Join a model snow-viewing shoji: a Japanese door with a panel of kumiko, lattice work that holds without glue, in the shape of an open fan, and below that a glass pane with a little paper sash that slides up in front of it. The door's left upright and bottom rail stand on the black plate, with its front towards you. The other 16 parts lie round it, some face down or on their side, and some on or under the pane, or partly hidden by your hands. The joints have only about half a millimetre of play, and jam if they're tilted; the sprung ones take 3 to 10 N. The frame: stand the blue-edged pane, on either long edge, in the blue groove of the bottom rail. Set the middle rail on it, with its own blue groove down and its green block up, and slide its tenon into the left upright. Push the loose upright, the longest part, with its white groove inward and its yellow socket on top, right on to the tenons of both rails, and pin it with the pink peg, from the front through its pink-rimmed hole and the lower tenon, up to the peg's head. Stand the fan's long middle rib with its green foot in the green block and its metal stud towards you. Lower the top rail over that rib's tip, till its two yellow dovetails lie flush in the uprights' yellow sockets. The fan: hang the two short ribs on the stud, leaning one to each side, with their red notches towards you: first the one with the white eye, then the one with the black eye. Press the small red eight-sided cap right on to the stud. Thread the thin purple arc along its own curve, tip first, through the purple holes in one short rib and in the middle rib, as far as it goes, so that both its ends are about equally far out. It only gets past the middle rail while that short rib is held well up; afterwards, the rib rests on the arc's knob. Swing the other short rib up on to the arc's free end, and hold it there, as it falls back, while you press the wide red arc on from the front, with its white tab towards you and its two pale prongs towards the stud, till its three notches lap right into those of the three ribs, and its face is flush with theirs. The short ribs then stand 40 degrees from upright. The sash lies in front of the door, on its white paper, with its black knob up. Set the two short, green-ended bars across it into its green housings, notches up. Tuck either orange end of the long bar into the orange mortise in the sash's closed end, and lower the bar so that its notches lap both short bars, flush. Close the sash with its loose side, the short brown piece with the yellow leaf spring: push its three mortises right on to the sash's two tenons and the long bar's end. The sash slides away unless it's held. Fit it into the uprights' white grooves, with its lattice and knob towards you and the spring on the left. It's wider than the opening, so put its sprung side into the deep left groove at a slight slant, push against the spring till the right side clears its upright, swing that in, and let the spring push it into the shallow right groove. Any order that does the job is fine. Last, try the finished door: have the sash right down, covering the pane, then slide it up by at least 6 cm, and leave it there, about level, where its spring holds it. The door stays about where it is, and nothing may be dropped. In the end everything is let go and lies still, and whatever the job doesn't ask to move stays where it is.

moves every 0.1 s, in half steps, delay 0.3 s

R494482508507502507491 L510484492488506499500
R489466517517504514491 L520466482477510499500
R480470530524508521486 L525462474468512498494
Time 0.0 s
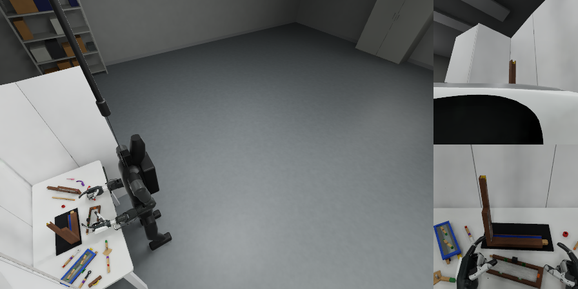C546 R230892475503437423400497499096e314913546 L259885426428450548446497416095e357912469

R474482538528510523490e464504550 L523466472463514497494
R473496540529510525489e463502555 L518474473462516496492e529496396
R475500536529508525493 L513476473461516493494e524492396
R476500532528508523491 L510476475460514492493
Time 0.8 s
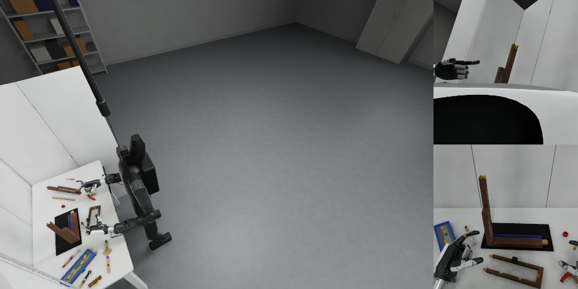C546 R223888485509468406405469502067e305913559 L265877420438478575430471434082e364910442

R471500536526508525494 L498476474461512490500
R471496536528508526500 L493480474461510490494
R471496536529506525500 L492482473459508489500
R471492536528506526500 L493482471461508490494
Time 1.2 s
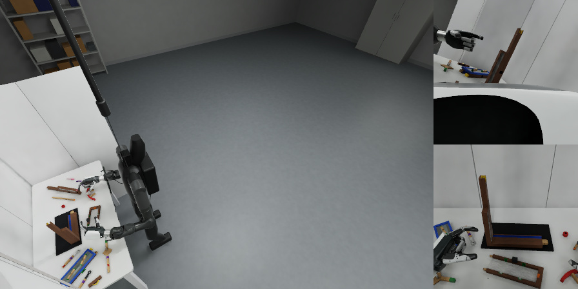C546 R218888492508488401412453498055e300912566 L265874417445501583423462449074e365906427

R472490534527506528500 L491480470461508490500
R475488534528506526500 L489482466460504488494
R472484534528506526500 L489482466459504489500
R474482531522506525500 L489482463459502489495
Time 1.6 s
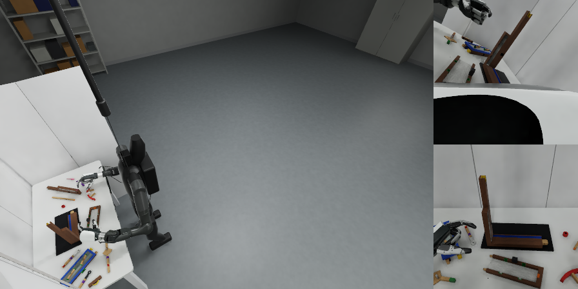C546 R213888498505508400421439491055e294909574 L264873412451525583417458463066e364899414

R478480526519506522500 L488484461461500490500
R487488515513504513500 L488484461461500490494
R494492508506502506500 L487486458461498490495
R498496503 L486486457461498490494
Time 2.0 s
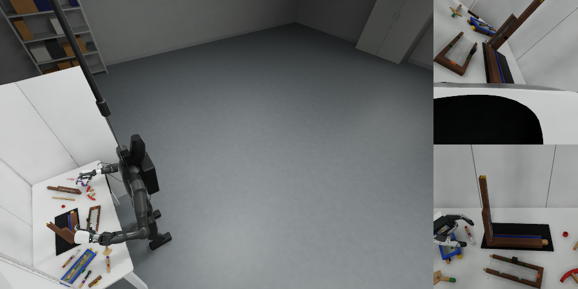C546 R209886503499525403431430483055e290907579 L262871406455549575413458476059e361890403

R498498503 L487486455461496490500
R498498503 L488488453461496490494
R496500502 L491490453462496491500
L491494453462494491494
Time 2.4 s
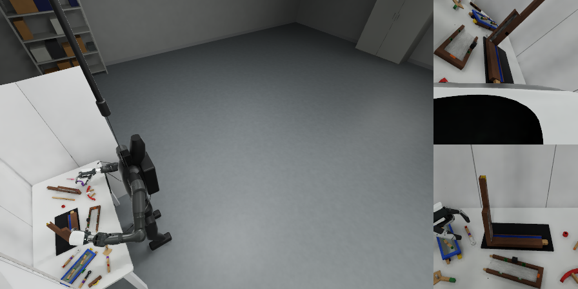C546 R209885504498526404432429482055e289906581 L260872399460570559409461485050e359882395

L491496453463494490495
L491498453463496490494
L492500451461496490500
L494502452462496491494
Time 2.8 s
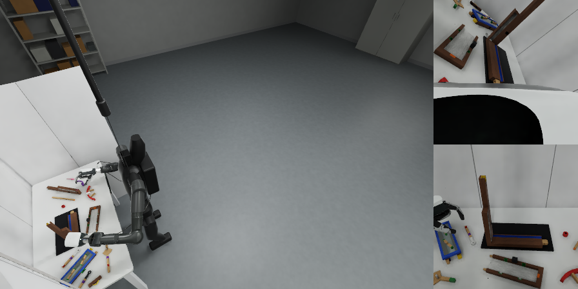C546 R208884504498527404433428482055e289906581 L258873390464585538407465490042e357875390

L495506453463496490495
L499512456463498490500
L500516457463498490500e504466483
L502522461465500488500e507466483
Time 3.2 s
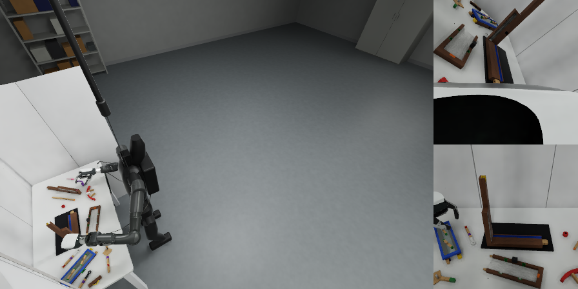C546 R208884504498527404433428482055e289906581 L257876381471595514404471496033e356869387

L505526457465500488500
L508532460466502487500
L508542470467506485500
L511550476470508484500e507476490
